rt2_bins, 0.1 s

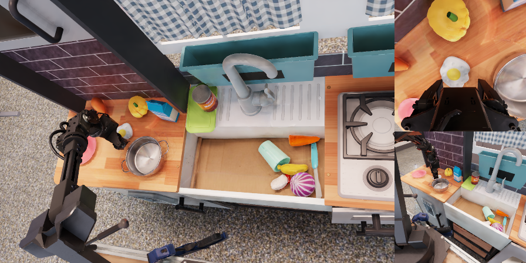R 339 251 180, 9 14 -99, -56 -82 -16, 53. Camera 147 -253 838, 27 38 -88, 10 -93 -37

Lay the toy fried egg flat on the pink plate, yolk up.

0 129 128 128 128 128 128 0
